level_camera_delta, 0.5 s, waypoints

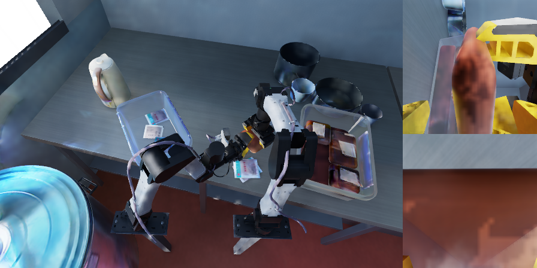R 215 758 491, -1 100 -1, 55 0 -84, 71. L 183 761 470, 84 3 54, 4 -100 1, 71. Camera 890, -1 83 56, 100 1 0

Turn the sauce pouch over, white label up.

R500500500500500500494 L504501503498499499482
